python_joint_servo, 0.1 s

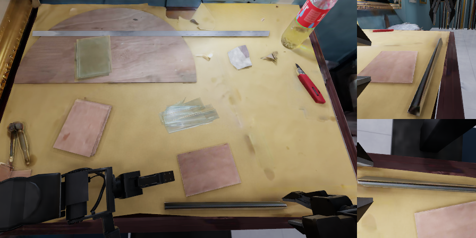R joints 84 -50 -26 -155 31 25 57, 82 -267 89, -1 26 -97, 100 6 0, 45. L joints -3 71 -60 -125 -68 -14 4, 167 56 74, 17 -88 -44, -9 43 -90, 43. Camera 160 30 572, 33 -3 -94, -2 -100 2
right.servo_j([1.461, -0.878, -0.456, -2.702, 0.534, 0.433, 0.996])
right.gripper.move(0.045)
left.servo_j([-0.050, 1.235, -1.052, -2.183, -1.179, -0.251, 0.061])
left.gripper.move(0.043)

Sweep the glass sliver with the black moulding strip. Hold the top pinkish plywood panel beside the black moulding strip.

right.servo_j([1.453, -0.853, -0.459, -2.704, 0.546, 0.417, 1.019])
left.servo_j([-0.046, 1.246, -1.050, -2.189, -1.177, -0.248, 0.074])
left.gripper.move(0.045)
